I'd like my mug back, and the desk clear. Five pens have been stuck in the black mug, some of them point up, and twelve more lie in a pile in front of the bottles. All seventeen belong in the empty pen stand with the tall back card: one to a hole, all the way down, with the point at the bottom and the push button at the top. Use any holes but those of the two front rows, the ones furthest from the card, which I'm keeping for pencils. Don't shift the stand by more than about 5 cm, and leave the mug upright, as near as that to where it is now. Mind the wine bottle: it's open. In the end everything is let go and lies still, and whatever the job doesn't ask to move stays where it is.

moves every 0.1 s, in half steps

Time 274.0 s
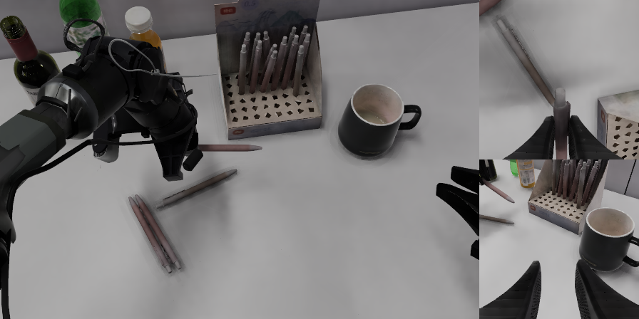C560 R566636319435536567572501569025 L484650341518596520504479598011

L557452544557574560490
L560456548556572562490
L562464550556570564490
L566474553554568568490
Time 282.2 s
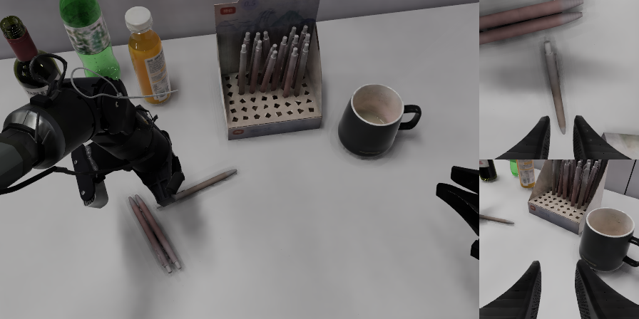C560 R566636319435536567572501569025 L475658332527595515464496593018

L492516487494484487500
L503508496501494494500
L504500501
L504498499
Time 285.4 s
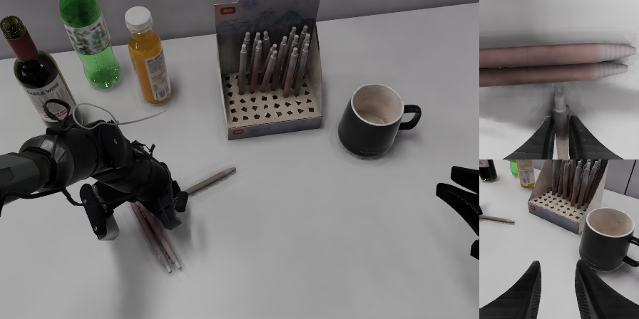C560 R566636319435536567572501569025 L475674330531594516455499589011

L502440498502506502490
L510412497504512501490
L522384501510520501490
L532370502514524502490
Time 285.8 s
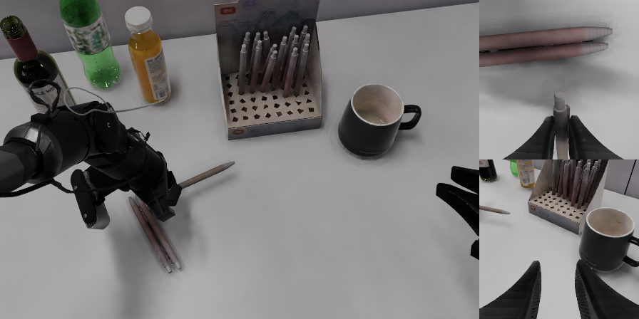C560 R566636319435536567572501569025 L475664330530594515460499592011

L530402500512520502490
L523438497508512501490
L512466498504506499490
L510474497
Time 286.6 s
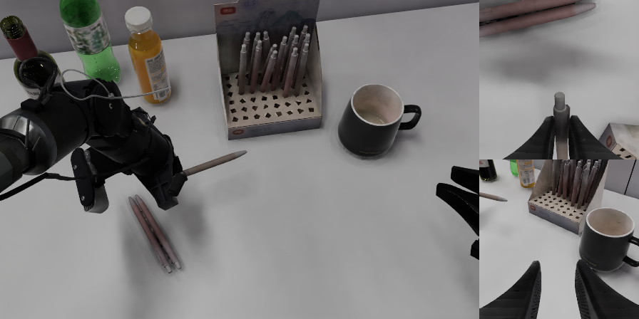C560 R566636319435536567572501569025 L478655330531594516466495594011

L502494500
hold
hold
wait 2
L511492508509516509490
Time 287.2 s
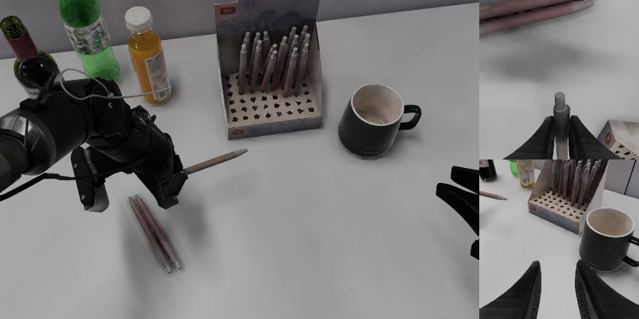C560 R566636319435536567572501569025 L478654331530594517467494594011

L520482517517532520490
L534468531532556536490
L541462538540570548490
L547464542545576556490
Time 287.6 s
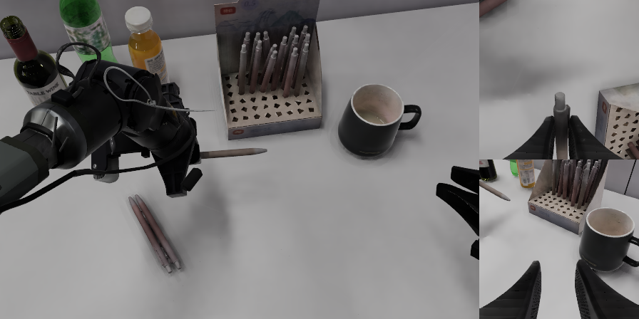C560 R566636319435536567572501569025 L484647336519594527499473596011

L549466545546576563490
L550468549546572566490
L552470553547570571490
L555474558547568575490
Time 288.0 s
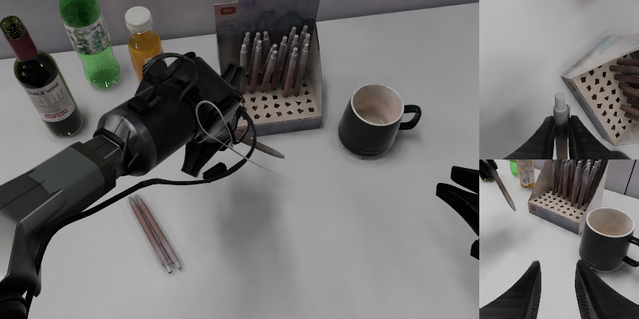C560 R566636319435536567572501569025 L494640344502588548549458577011

L559478560546566577490
L562480563548560579490
L564482565548556581490
L566484567551552585490
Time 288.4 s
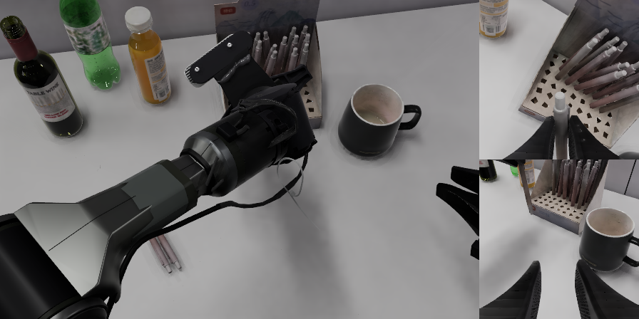C560 R566636319435536567572501569025 L506636354490569571586470542011

L566484569553548588490
L559488576550538579490
L552492583545530570490
L528502582528518546490
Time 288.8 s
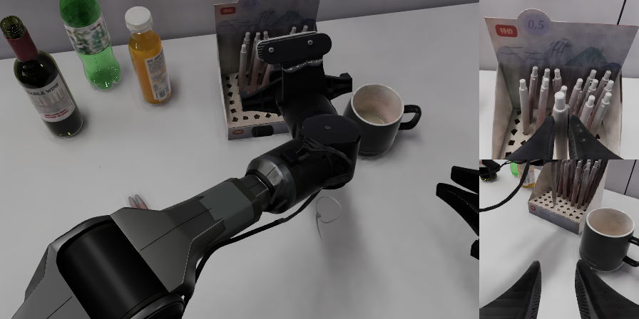C560 R566636319435536567572501569025 L518634365486542590599500516011

L506510575512508528490
L492512559504502513490
L486514547501500506490
L488516529
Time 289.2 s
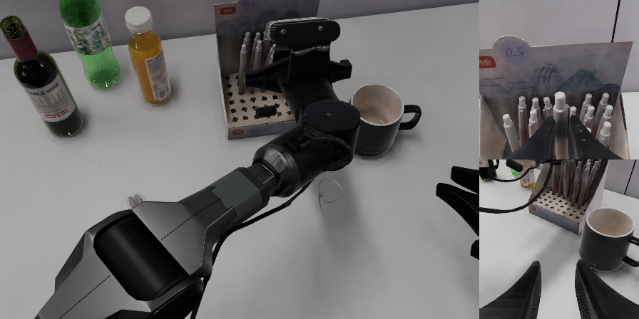C560 R566636319435536567572501569025 L518634374485537592599507514011

L494516515
L501516506
L501514504
L499514504
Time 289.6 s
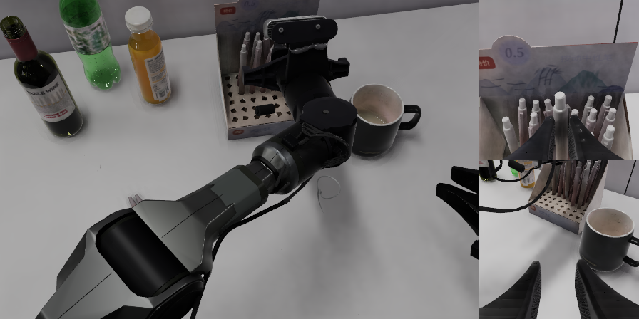C560 R566636319435536567572501569025 L517635375485537592599507514011

L499512504
L497508504
L496504503
hold
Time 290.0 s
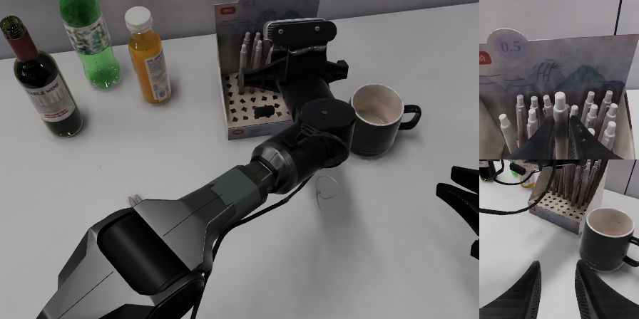C560 R566636319435536567572501569025 L517637375485538591599507513011

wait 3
L502502498
L504504497
L504508497
L504510497
L504512497
L504514497
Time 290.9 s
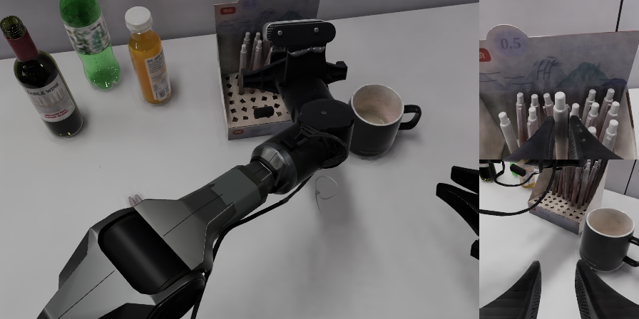C560 R566636319435536567572501569025 L517638376485538591599507514011

L504514497
L503514496
L503516496
L503518496
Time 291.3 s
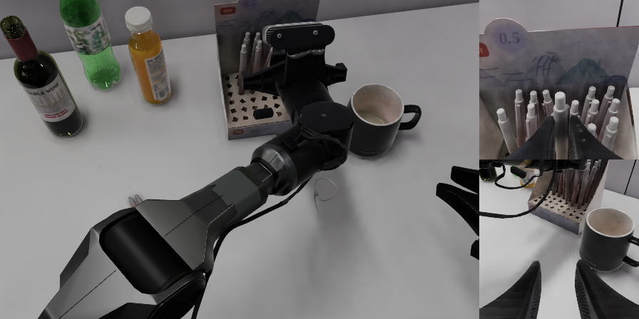C560 R566636319435536567572501569025 L517639376485538591599507514011

L503518496
L503522496
L503520494
L503520494
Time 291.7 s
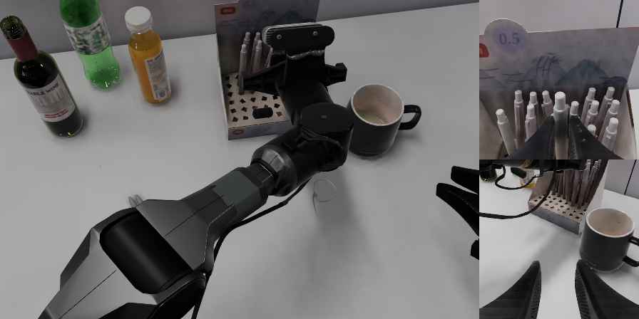C560 R566636319435536567572501569025 L517639376485537592599506514011

L503520494
L503520494
L503520494
L503520494
L503518494
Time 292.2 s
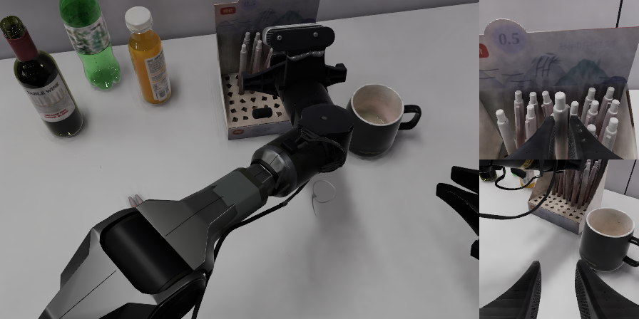C560 R566636319435536567572501569025 L517639376485536592599507514011

L503518494
L501516496
L501516496
L501514496
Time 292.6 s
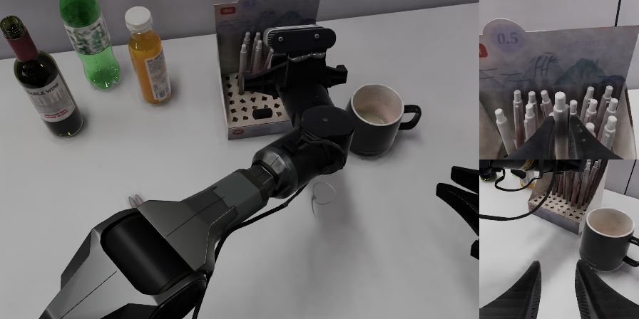C560 R566636319435536567572501569025 L518639375485536592599507513011

L500514498
L500512498
L498512498
L498510498
L498510500
L498508500
L498508500
L498508500
L498508500
L498506500
L498506500
L498506500
L498506500
L498506500
L498506500
L498506500
L498502500
L498496500
L498488500
L498478500
L499474494
L500468488498500500490
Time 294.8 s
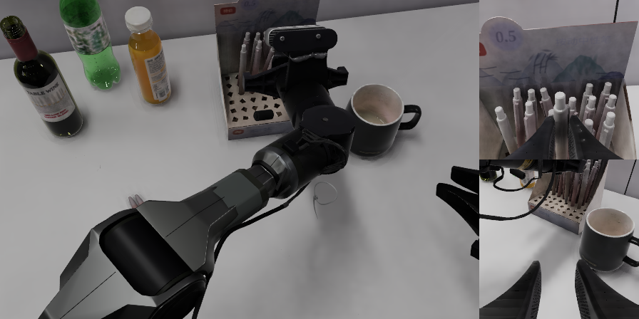C560 R566636319435536567572501569025 L518639375485537592599508512011

L497466477498500500490
L496462467500500502490
L484460470501496504490
L471460478501492504490
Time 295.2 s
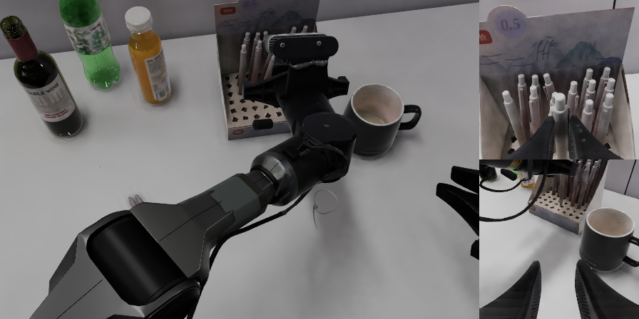C560 R566636319435536567572501569025 L518639370486541590599510511011

L455462490504488503490
L445464501506486503490
L447466517508484501490
L452470530510482499490
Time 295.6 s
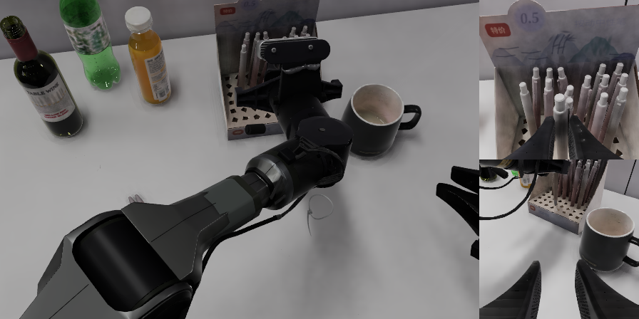C560 R566636319435536567572501569025 L514639368483542589599509515011

L457472537512482500490
L462472541514484498490
L474458531514488498490
L483438524514492498490
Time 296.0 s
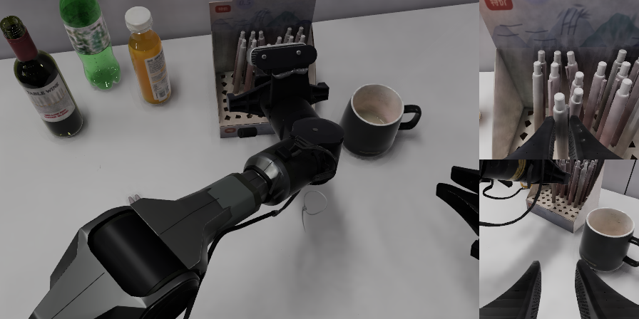C560 R566636319435536567572501569025 L510646371477543587597510520011

L485426520517494496490
L485426520516494498490
L487426519516496498490
L487424519516496498490
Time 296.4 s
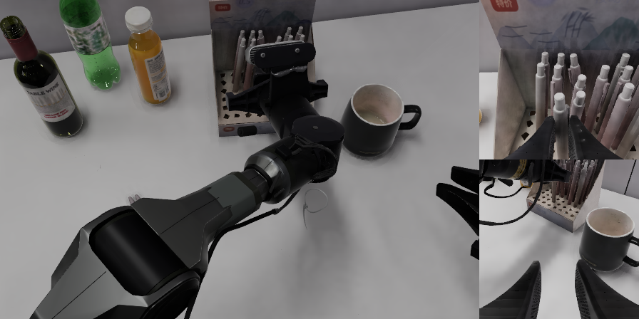C560 R566636319435536567572501569025 L510645372476542587597509522011

L490434517514498498490
L494444511510498497490
L497460506508500499490
L502480502
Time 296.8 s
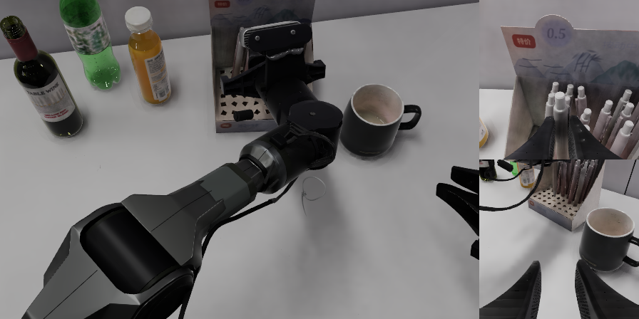C560 R566636319435536567572501569025 L508637374475537589597507524010

L504498499
L506508497
L506508497
L506508497
L504508497
L504508497
L504508497
L504506497
L502506498
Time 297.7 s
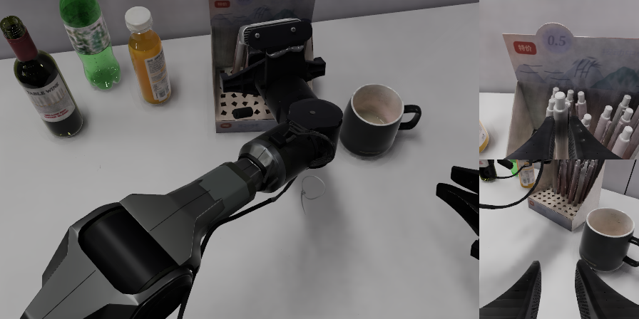C560 R566636319435536567572501569025 L508636374475537590597507524010

L502506498
L500506500
L500506500
L496506501
L491506505
L487506508
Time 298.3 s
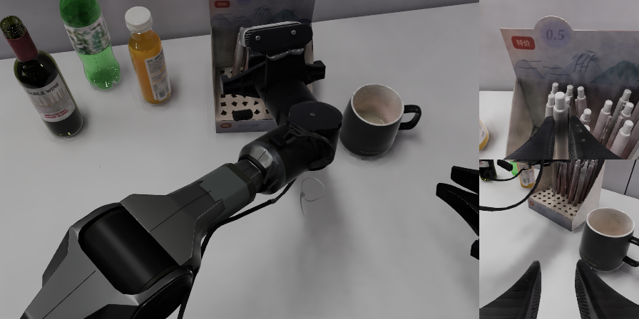C560 R566636319435536567572501569025 L508638374475537589597508523010

L482500512498500498490
L480498514
L478494515
L482490512
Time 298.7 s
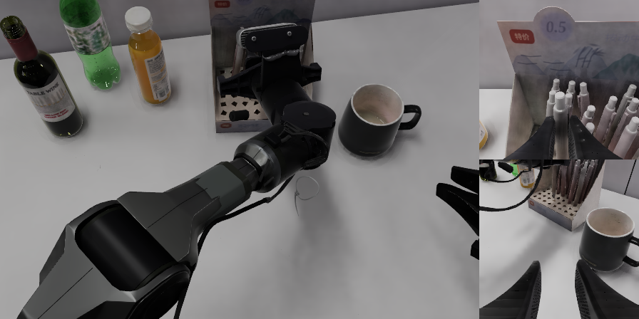C560 R566636319435536567572501569025 L507639375476539589597508522010

L485488508
L487488506
L489488505
L491488505
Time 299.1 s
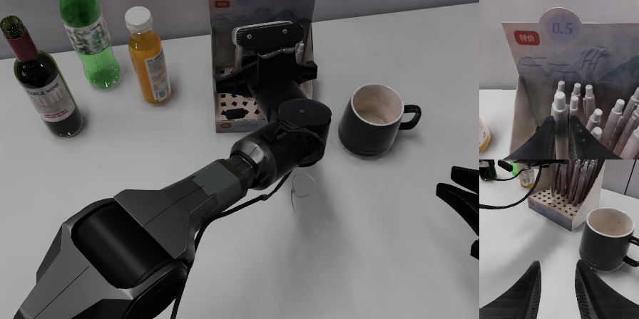C560 R566636319435536567572501569025 L506639375476539589597508523010

L491488505
L493490505
L496492503
L498494502
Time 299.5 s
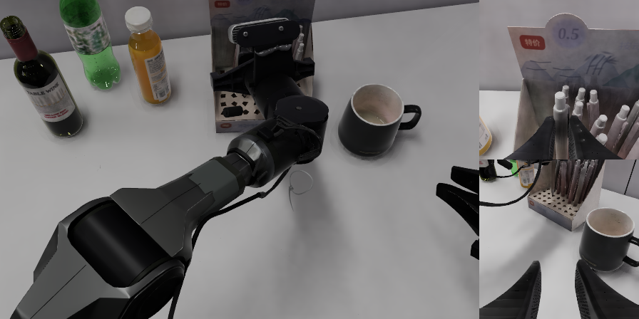C560 R566636319435536567572501569025 L505638376475539589597507524010

hold
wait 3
L499502504
L499502506
L499506506
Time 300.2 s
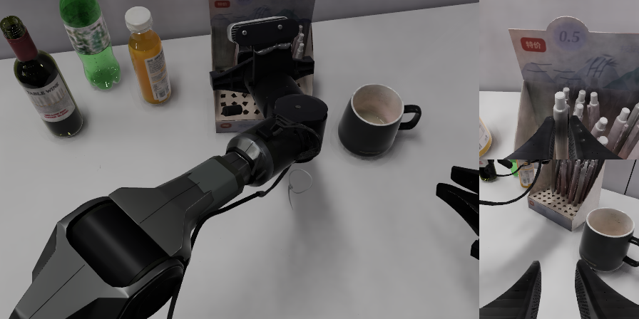C560 R566636319435536567572501569025 L504638376476539589597507524010

L499508504
L501512504
L502514502
L502518502
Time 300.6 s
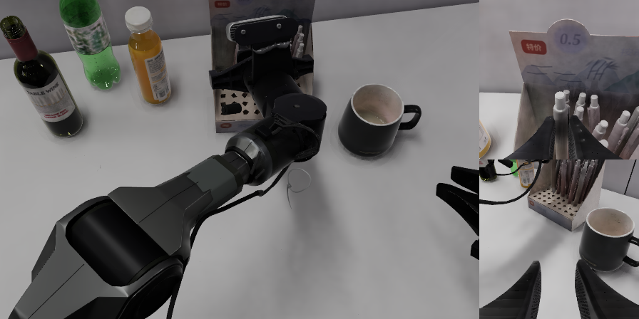C560 R566636319435536567572501569025 L504638377476538589597506524010

L502522502
L500526500
L500526500
L500524500
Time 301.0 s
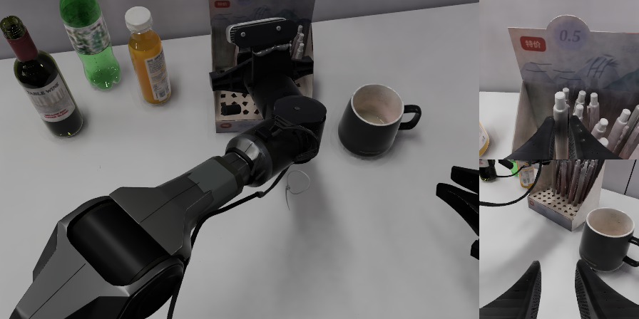C560 R566636319435536567572501569025 L504639377476538589597506524010

L500522500
L500520500
L500520500
L500518500
L500518500
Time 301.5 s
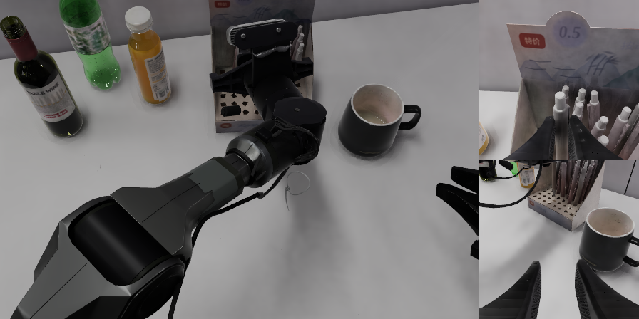C560 R566636319435536567572501569025 L504640377476538589597506524010

L500516500
L500510500
hold
hold
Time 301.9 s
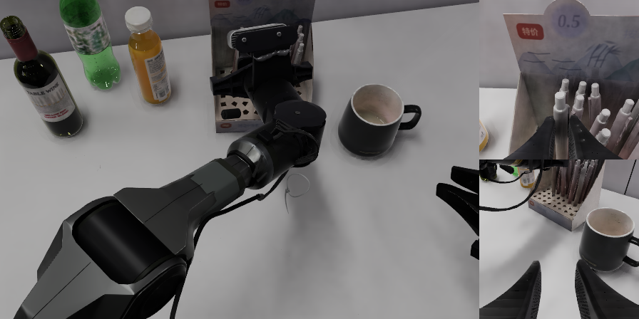C560 R566636319435536567572501569025 L504641377476538589597507524010

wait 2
L500506500
L500514500
L500522500
L498526500
L498526500
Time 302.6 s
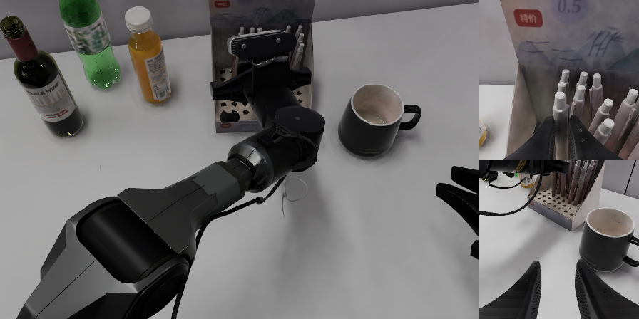C560 R566636319435536567572501569025 L504645377476538589597507523010

L498522500
L500514500500498500514
L500506502500498500507
L500502502
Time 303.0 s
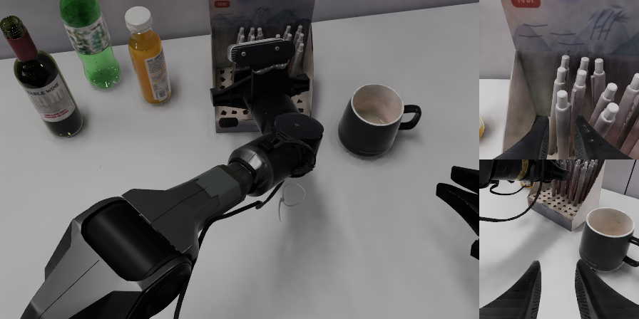C560 R566636319435536567572501569025 L504648376476539589597508523018

L500494502
L500492502
L500490502
L498492500
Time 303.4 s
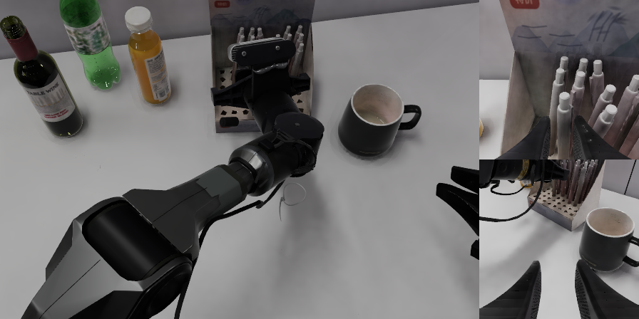C560 R566636319435536567572501569025 L504648377476539589597507523017

L502494482
L507492463
L504494436487510521500
L505490416474520541500
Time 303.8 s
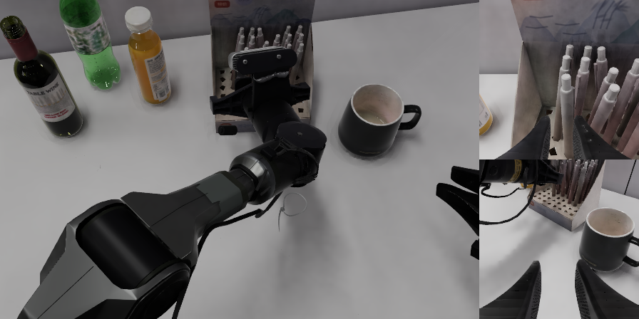C560 R566636319435536567572501569025 L504648371475541588597514522017

L493494414459534563500
L481500417449540578500
L470510421445548584500
L466514423443552583500
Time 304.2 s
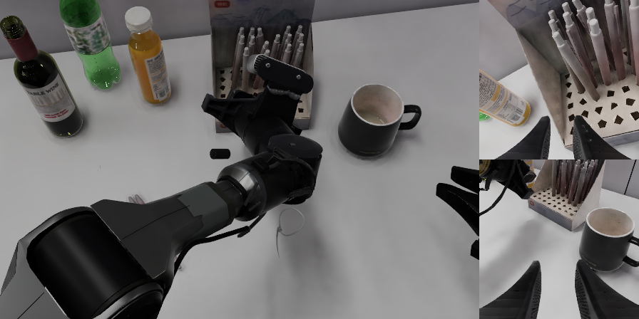C560 R566636319435536567572501569025 L500647359474553581583555491017

L464516423441558581500
L468518421440562577500
L468518421440568573500
L466518421441570569500
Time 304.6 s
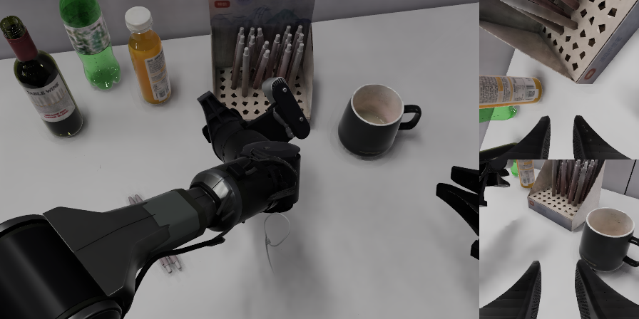C560 R566636319435536567572501569025 L494650346473567569543573447017

L464518421441574565500
L462518422442576561500
L462520422442582557500
L460520420441584553500
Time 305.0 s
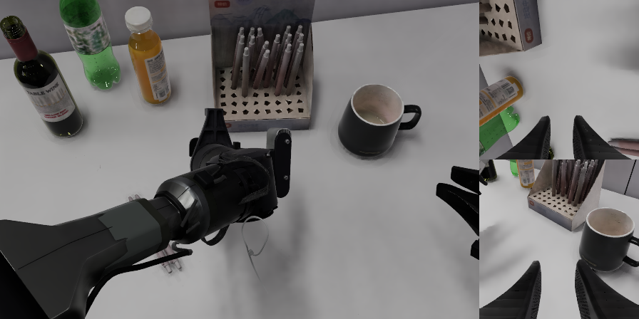C560 R566636319435536567572501569025 L488652334474579556489555417017

L460520420443588547500
L460518418444590543500
L460520418445594537500
L461520416445596533500
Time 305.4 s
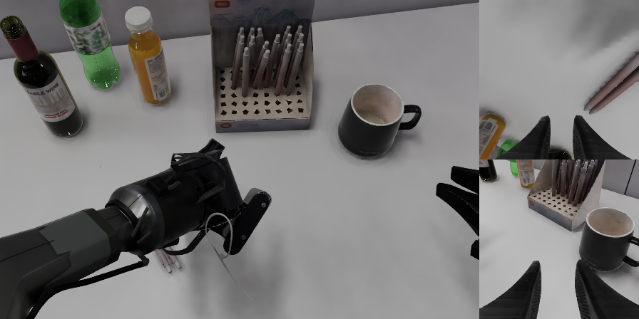C560 R566636319435536567572501569025 L480654321477589540439519423017

L464524423454580524500
L467528429466564516500
L480530451481536506500
L491530473490518501500
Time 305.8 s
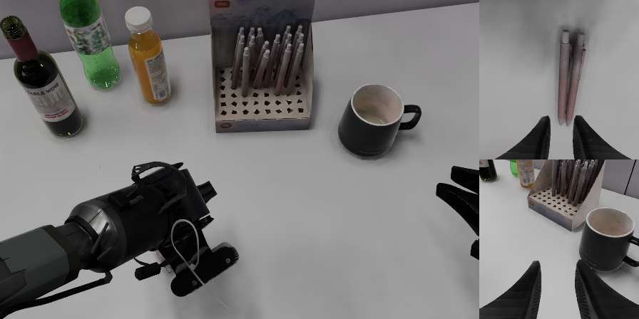C560 R566636319435536567572501569025 L474658311479593530416499446017

L500522486496506497500
L501512492
L499510492
L499508492
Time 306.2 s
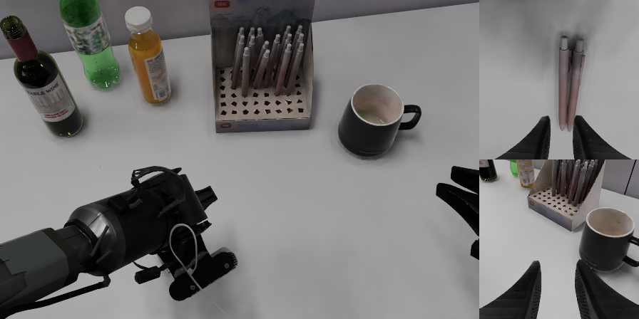C560 R566636319435536567572501569025 L474659311481593530415500447017

L499508492
L499508492
L499506494
L501504496
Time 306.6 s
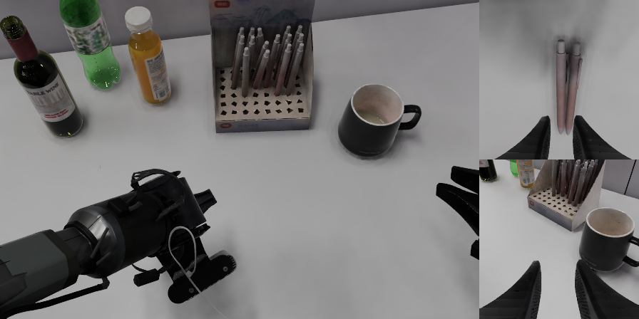C560 R566636319435536567572501569025 L474659310481594530415499448017

hold
hold
hold
hold
L496522497493502495489
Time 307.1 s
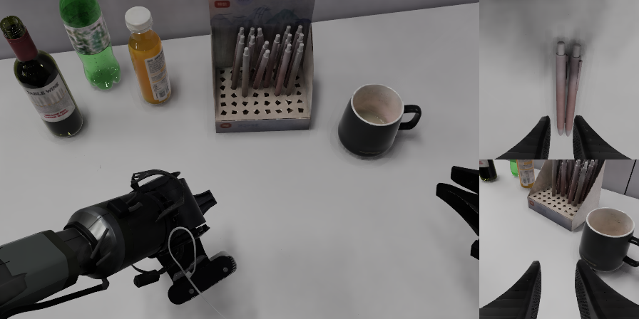C560 R566636319435536567572501569025 L474660310482594529415500447014

L493546495485504492489
L493558495483506490490
L495562495483506492500
L498552498489504494500
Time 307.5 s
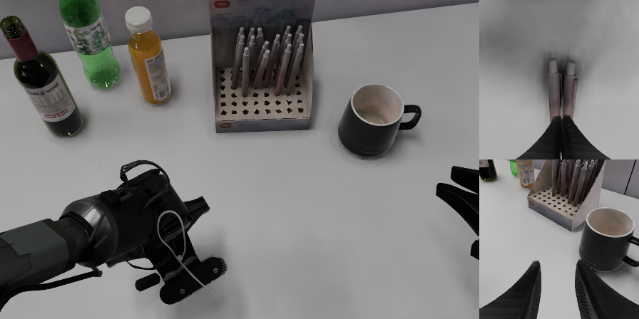C560 R566636319435536567572501569025 L472668309487597522414500449000

L500542498494504497500
L500532498
L500526498
L498518500500500502514
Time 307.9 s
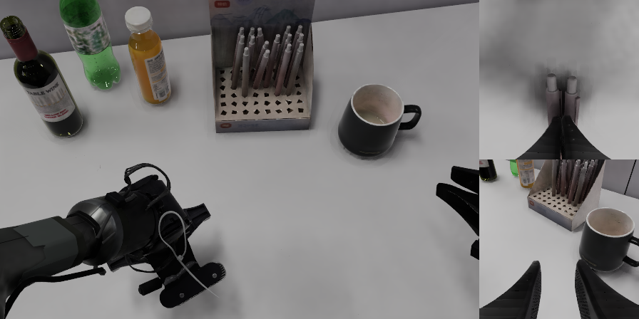C560 R566636319435536567572501569025 L473672309489597520413501450002

L498512502500500502505
L496508501
L496508499
L496508499
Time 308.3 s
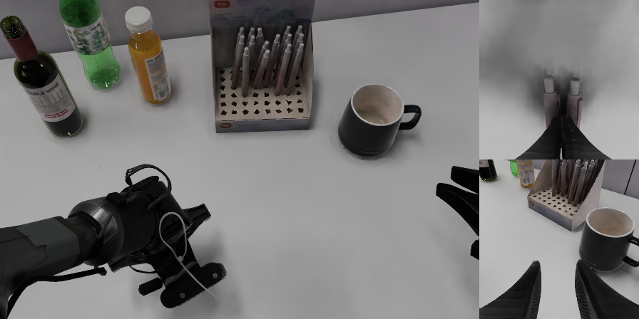C560 R566636319435536567572501569025 L473672309490597520414501450001

L496508499499500504505
L498506500500500502505
L498502500500500502525
L500500500500500502525
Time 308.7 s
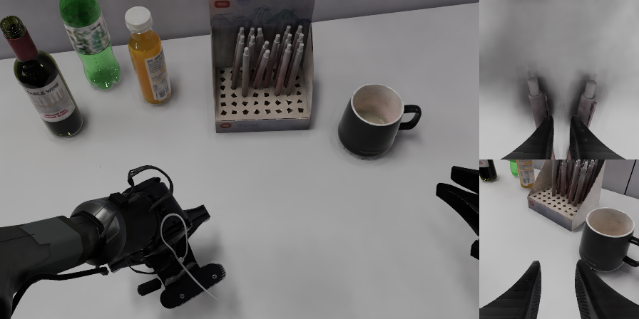C560 R566636319435536567572501569025 L472673309488597520414500450018

L500500500500500500513
hold
hold
hold
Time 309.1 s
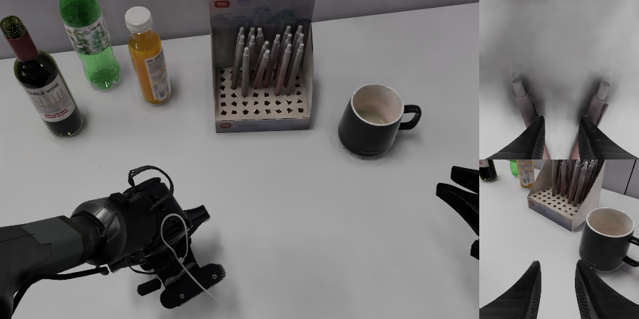C560 R566636319435536567572501569025 L472673309488597520414500450025

hold
L502472500504498503500
L502444500507498505500
L507420505515496508496
L513406510521494511500
L511430509517494508500
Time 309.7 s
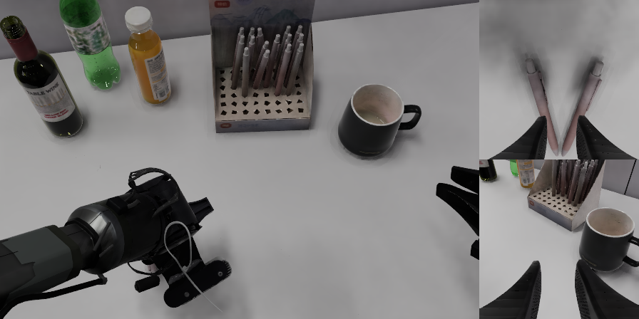C560 R566636319435536567572501569025 L473664309483595526414499448022

L507458507511496506500
L503478506506498501500
L503484504
L505486505
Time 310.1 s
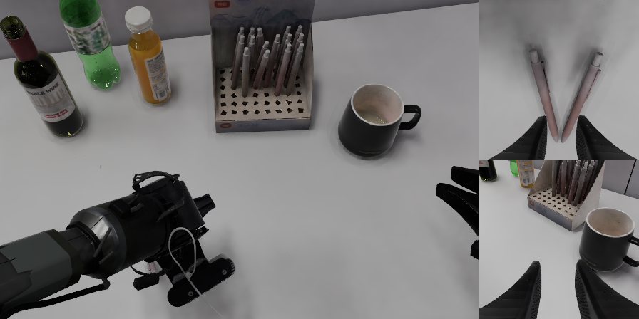C560 R566636319435536567572501569025 L473661309481594528415499447022

L505486507
L505488505
L504492503
L502496502
